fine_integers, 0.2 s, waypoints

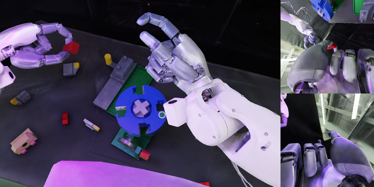R 450 63 448, -5 85 52, -83 -33 44, 41, tips -47 -68 201, -45 -118 201, -21 -75 99, -2 -79 92, 15 -87 82. L 460 247 315, 17 -82 -55, 98 16 7, 13, tips -42 86 193, -41 107 194, -20 75 102, 0 77 96, 19 83 84. Camera 187 3 796, 38 9 -92, 24 -97 0
44984,6251,44844,-6358,10552,19575,4134,-4743,-6836,20092,-4477,-11837,20150,-2098,-7528,9893,-216,-7883,9249,1477,-8698,8162,45964,24746,31492,14897,16791,-7248,1252,-4172,8622,19334,-4123,10682,19446,-1969,7470,10203,41,7655,9562,1873,8310,8443

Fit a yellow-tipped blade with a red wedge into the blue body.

45071,6746,44460,-6649,10562,19306,4262,-4742,-6840,20092,-4476,-11837,20150,-2098,-7528,9893,-215,-7882,9250,1471,-8706,8155,45669,23927,32701,14829,16402,-7519,0,-4171,8621,19335,-4123,10683,19447,-1975,7479,10193,32,7669,9546,1873,8310,8443
